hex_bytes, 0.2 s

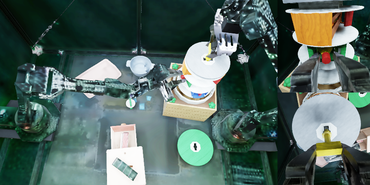R 241 505 378, 1 100 -1, -11 -1 -99, 42. L 175 652 357, 96 1 29, 29 1 -96, 24. Camera 927, 0 91 41, 100 -1 0

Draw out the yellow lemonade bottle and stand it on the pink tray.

800800800800800800FFF8068048007F97F6810FFF
